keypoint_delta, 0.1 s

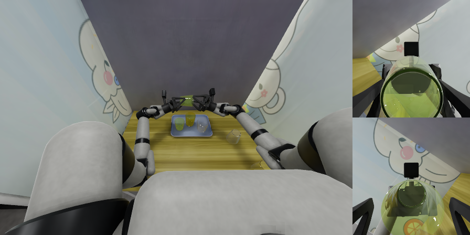R 97 383 519, -92 -22 31, -1 82 57, 88. L 34 387 514, 92 -22 33, 1 -82 -57, 63. Base. Camera 626, -2 72 70, 100 2 0

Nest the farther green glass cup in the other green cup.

R495498500500497497500505502 L500500500500534523500467477 B500500500
